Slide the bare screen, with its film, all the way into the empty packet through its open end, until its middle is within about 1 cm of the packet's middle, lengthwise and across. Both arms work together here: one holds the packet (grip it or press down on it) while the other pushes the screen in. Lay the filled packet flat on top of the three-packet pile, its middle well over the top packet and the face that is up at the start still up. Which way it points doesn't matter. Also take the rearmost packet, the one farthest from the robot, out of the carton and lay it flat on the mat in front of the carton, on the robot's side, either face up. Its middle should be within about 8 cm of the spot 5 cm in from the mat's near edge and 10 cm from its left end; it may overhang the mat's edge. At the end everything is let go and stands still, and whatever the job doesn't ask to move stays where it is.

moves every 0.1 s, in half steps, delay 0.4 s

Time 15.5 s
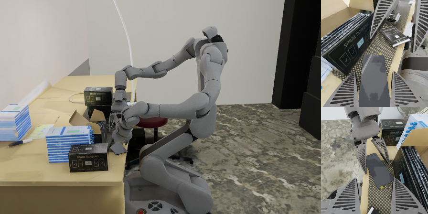C520 R441689662501577436400500498095e503632769 L438704644470576557588499547094e544613582 E500530

L500502498500500500492
L500502500500500500492
L500502498500500500492
L502500500500500500492
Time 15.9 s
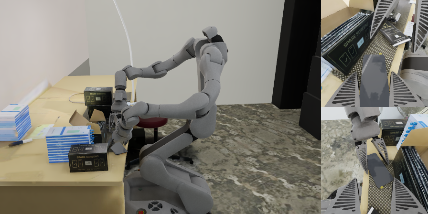C520 R441689662501577436400500498095e503632769 L438704643470576557588500547082e544613583 E500530

L502500500500500500492
L504502502500500498492
L504502502500500498492
L504502502500502500495
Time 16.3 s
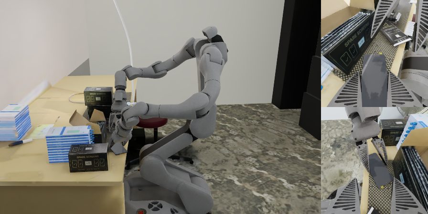C520 R441689662501577436400500498095e503632769 L437704643470576557588500547071e544613583 E500530

L504502502500502500495
L502502502500500500506
hold
hold
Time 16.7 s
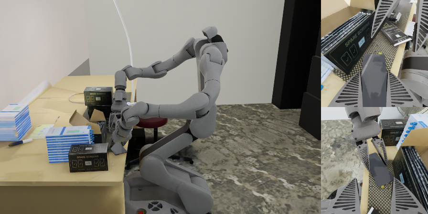C520 R441689662502577436400500498095e503632769 L437704643470576557588500547069e544613583 E500530

hold
hold
hold
hold
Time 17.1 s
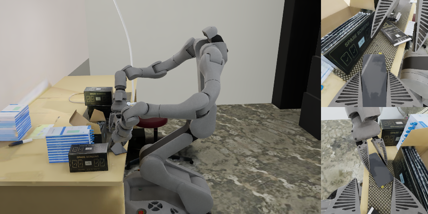C520 R441689662502577436400500498095e503632769 L437704643471577557589500546069e542613583 E500530

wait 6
L506494506500512498500
L507488513500526498500
L507486521502534500500
L504488528504536500500
L505488536504538500500e434482523
L507490545506540502500e428478527
L500500500500500500500 B500500500
L500500500500500500500
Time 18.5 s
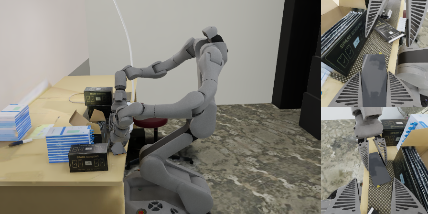C520 R441689662502577436400500497095e502632769 L439704642482578560596499529069e538612584 E500530

L488488495
L489490487
L491494489
L492492495
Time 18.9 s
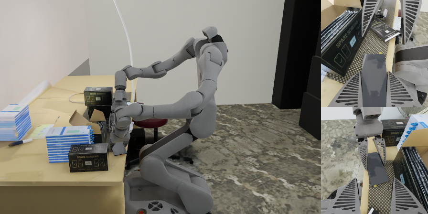C520 R441689661502577436400500497095e502632769 L440703641482578560595499530069e537612585 E500530

L494494500
L494494500
L494480500502500502540
L494468502502500502540
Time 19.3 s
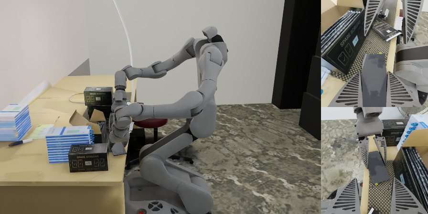C520 R441689661502577436400500497095e502632769 L440703640482578560595499531069e538612585 E500530

L497476514500508502523
L502488524502516502500e472476502
L500496528502518504500e466476505
L485484517502516506500
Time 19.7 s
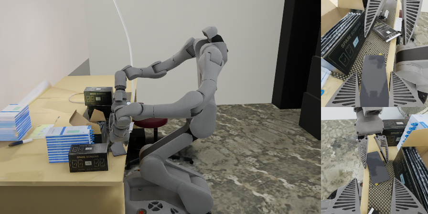C520 R441689661502577436400500497095e502632769 L439700640482578560595499530105e537611585 E500530

L490496521502514504500
L494510522502512504500
L497516512500508502500e477488506
L496518502e480482503
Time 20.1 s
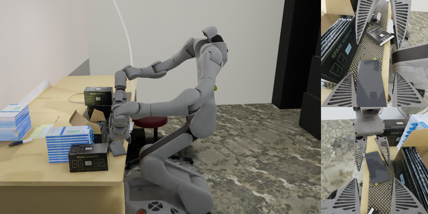C520 R441689661502577436400500497095e502632769 L441700646489577563598499518108e533609586 E500530

L483496491500498504495
L490496495500498502495
L494496498500498502492
L494498500500500502492
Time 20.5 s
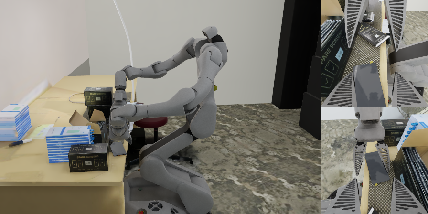C520 R441689661502577436400500497095e502632769 L442703649493576564599499512108e529608588 E500530

L496498500500500500492
L498498500500500500495
hold
hold
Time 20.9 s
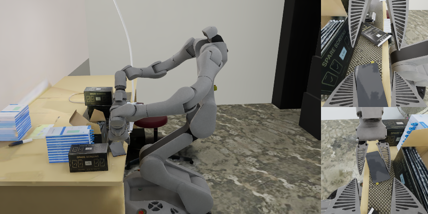C520 R441689661502577436400500497095e502632769 L441703649492577564599500513095e528607587 E500530

hold
hold
L499474490
L499448480500498500500
